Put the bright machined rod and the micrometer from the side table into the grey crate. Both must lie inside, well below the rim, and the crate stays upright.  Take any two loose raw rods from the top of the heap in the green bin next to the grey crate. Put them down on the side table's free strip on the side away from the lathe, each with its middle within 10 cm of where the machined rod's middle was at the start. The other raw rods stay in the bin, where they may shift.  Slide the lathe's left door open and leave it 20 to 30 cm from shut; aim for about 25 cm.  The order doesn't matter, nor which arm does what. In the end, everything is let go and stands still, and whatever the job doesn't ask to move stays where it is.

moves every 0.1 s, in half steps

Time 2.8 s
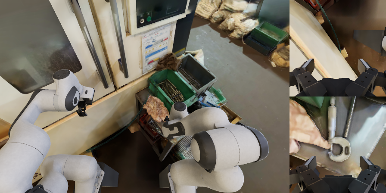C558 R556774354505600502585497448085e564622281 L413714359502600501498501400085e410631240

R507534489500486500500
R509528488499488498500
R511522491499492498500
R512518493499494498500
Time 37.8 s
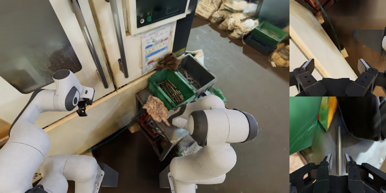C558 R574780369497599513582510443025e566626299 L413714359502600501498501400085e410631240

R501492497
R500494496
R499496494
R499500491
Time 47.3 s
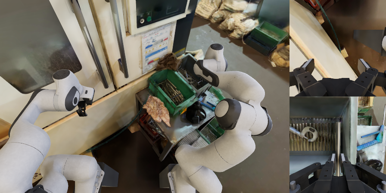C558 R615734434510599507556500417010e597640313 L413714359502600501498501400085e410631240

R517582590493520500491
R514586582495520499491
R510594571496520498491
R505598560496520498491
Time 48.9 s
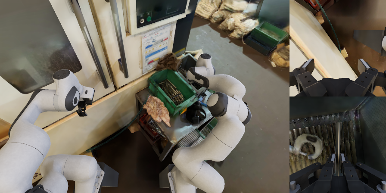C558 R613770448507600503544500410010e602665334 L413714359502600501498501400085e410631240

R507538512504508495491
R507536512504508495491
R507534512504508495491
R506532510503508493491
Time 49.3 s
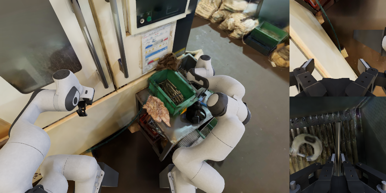C558 R613773448506600503543500410010e603666335 L413714359502600501498501400085e410631240

R508528509503508493491
R508522509503506493491
R509520511503506493491
R509518511503506493491
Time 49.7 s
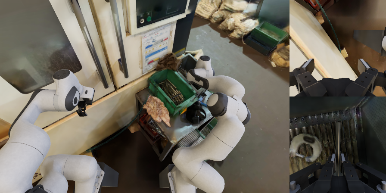C558 R613775448506600503543501410010e603667335 L413714359502600501498501400085e410631240

R509518511503506493491
R509518511503506493491
R506516510501506495491
R502512508
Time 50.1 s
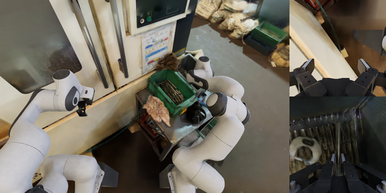C558 R613777449508600504541500409010e603667335 L413714359502600501498501400085e410631240

R502506508
R502498508
R504494507
R504494507
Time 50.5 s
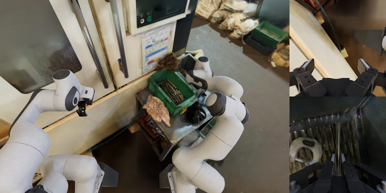C558 R613777449509600504540500408010e602668336 L413714359502600501498501400085e410631240

R504498502
hold
R498502497
R498502497
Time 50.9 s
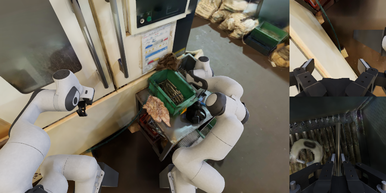C558 R614777450509599505540501408010e602668336 L413714359502600501498501400085e410631240

hold
hold
hold
hold
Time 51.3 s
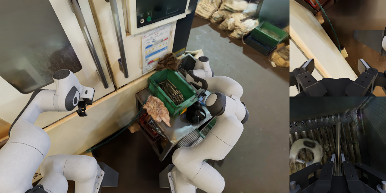C558 R614777450509600504540500408010e602668336 L413714359502600501498501400085e410631240

R501498497500498500516
R499498498500498500516
R499498498500498500516
R499498498500498500506
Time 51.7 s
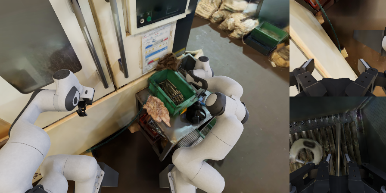C558 R614777450509600504540500408025e602668336 L413714359502600501498501400085e410631240

hold
hold
hold
hold
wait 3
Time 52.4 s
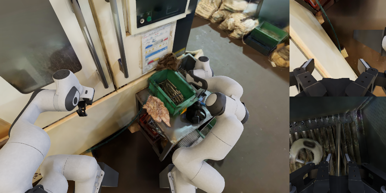C558 R614777450509600504540500408025e602668336 L413714359502600501498501400085e410631240

R492468495
R488438491
R478396483499498503500
R472364472498496504500
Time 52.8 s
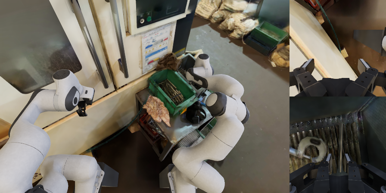C558 R612769451510599505542501409025e601665334 L413714359502600501498501400085e410631240

R462348460496496505500
R452344447495496508500
R441356437495496508500
R433370431496496509500
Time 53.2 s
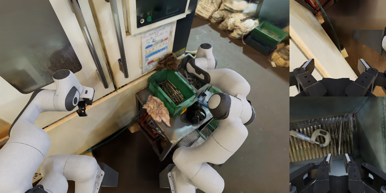C558 R608748449510599505544500410025e598654329 L413714359502600501498501400085e410631240

R422398423494496510500
R416420417494496510500e448412429
R412456415494498510500e447424434
R414482414495498508500
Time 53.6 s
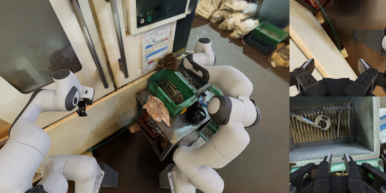C558 R594732440506600503547500412025e592643320 L413714359502600501498501400085e410631240

R430500425497500507500
R432522433498500508500
R434538437501502509500
R440544443502504511500
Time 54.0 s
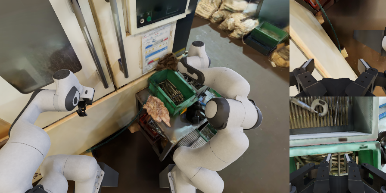C558 R584734432506600501551498414025e587638315 L413714359502600501498501400085e410631240

R442558446502506511500
R445566447501508509500
R447570450501508509500
R452578454502510508500
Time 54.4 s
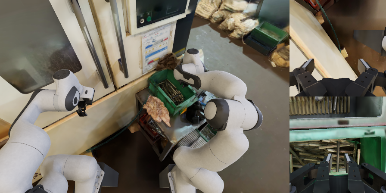C558 R576744426503600500553498415025e586636314 L413714359502600501498501400085e410631240

R459576462502510508500
R466570471503510505500
R473562479503510505500
R485544490502508503500
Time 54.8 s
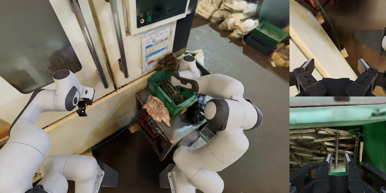C558 R571753421501600500552499415025e586637314 L413714359502600501498501400085e410631240

R491542496504508502500
R496542500504508502500
R497542502504508502500
R494542501503508501500
